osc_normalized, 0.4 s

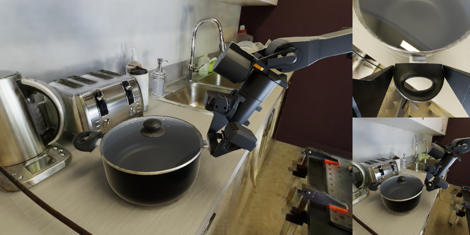R 428 223 103, 40 27 -88, 57 -82 0, 80. Camera 281 609 376, 50 -74 -45, -83 -56 1

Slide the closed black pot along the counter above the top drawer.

[-0.003, 0.001, 0.001, 0.000, -0.005, -0.001, -0.04]
